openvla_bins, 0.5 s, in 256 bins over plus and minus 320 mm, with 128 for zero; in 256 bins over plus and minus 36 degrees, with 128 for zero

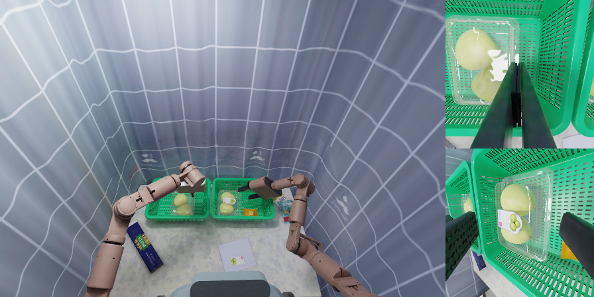R 123 245 1284, -70 32 64, 69 54 49, 82. L -158 244 1257, -1 52 86, 100 -4 4, 0. Camera 1229, 3 -69 -72

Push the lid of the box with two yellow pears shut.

128 128 128 128 128 128 254 131 129 128 130 133 130 0
